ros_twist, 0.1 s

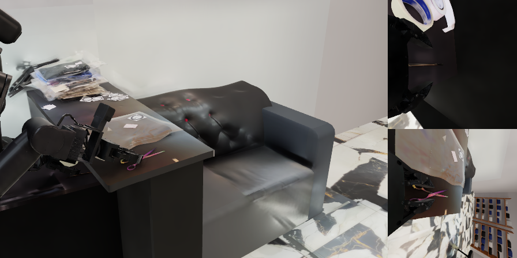R 401 -256 358, 80 27 -54, 32 -95 0, 38. L 318 328 42, 87 -6 -50, -7 -100 0, 103. Camera 52 -1306 944, 43 80 -41, 88 -48 0

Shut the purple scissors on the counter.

right_twist: {linear: {x: 0.000, y: 0.004, z: 0.001}, angular: {x: 0.04, y: 0.04, z: 0.00}}
right_gripper: {position: 0.016}
left_twist: {linear: {x: 0.000, y: 0.000, z: 0.000}, angular: {x: 0.00, y: 0.00, z: 0.00}}
left_gripper: {position: 0.103}
